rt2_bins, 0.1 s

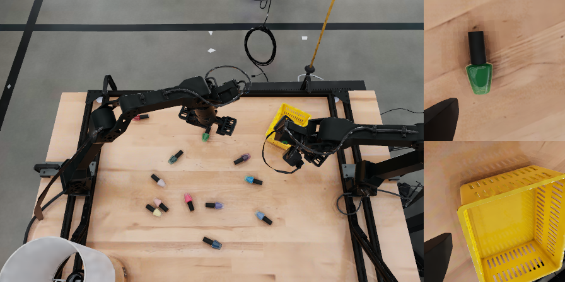R 128 -239 118, 43 11 -90, 54 76 36, 71. L 181 27 95, 6 -10 -99, -39 -92 7, 62. Camera -281 6 1031, 41 1 -91, 1 -100 -1

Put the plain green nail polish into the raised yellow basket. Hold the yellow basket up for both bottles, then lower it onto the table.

0 128 127 128 124 128 129 28 129 127 125 130 128 129 60
